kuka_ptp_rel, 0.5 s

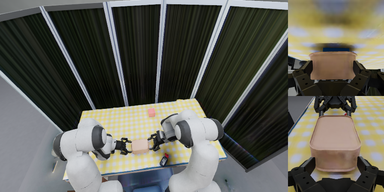R joints -12 21 16 -147 80 126 153, 368 -50 52, -5 85 -53, 100 4 -3, 80. L joints 10 19 -4 -150 -78 122 -59, 358 114 48, 2 -85 -53, 100 4 -2, 80. Camera -71 -7 1138, 70 -2 -72, -7 -100 -3

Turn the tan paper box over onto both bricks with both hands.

R: PTP_REL {A1 0.06, A2 1.06, A3 -0.17, A4 0.48, A5 0.18, A6 0.15, A7 -0.72}
R: GRIP(80.0)
L: PTP_REL {A1 -0.01, A2 1.04, A3 -0.01, A4 0.48, A5 -0.29, A6 0.17, A7 0.62}
L: GRIP(79.6)
